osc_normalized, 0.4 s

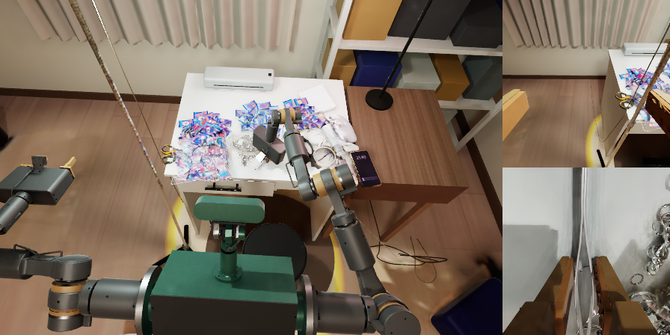R 599 -90 18, 4 5 -100, 65 76 6, 12. L 327 500 365, 93 1 -36, 1 -100 1, 72. Camera -107 -50 1091, 52 2 -85, 6 -100 2

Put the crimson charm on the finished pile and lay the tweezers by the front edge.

[-0.004, 0.002, 0.102, 0.000, 0.000, 0.000, 0.97, 0.000, 0.000, 0.000, 0.000, 0.000, 0.000, -1.00]
